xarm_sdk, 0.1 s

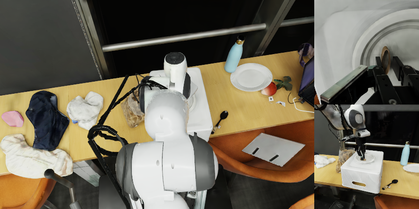R 609 -72 180, -1 -11 -99, 100 4 -1, 23. Camera 82 55 1188, 46 -2 -89, -5 -100 0
arm.set_servo_cartesian([608.7, -71.5, 180.1, -179.1, 6.1, 92.6])
arm.set_gripper_position(225)

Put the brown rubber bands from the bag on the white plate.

arm.set_servo_cartesian([619.3, -76.8, 177.3, -179.6, 6.0, 93.2])
arm.set_gripper_position(259)
